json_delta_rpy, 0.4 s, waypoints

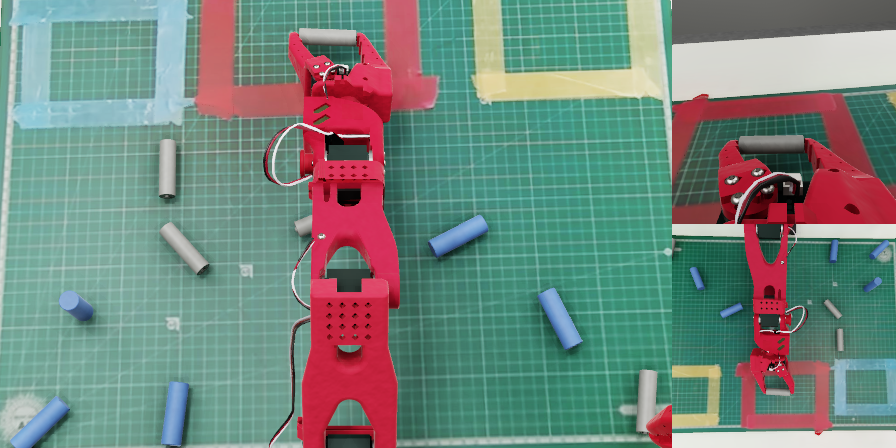R 384 8 31, 88 0 -48, -3 -100 -5, 49. Camera -10 1 871, 26 1 -96, 0 -100 -1

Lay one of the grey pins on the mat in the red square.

{"arm": {"position": {"x": 11.3, "y": 5.8, "z": -3.3}, "rotation": {"roll": -1.6, "pitch": -2.0, "yaw": 1.5}, "grip": 0.34}}
